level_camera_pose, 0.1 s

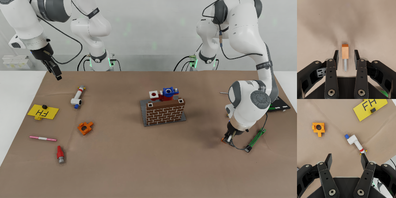R -423 580 577, -1 100 0, -72 -1 70, 66. L 405 839 386, 1 100 3, 55 -3 83, 34. Camera 876, 1 80 60, 100 -1 0
R394645394499600500428499570066 L601710346501600503555497583034

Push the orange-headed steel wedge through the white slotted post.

R394645394499600500428499569066 L601715346501600501555498583034
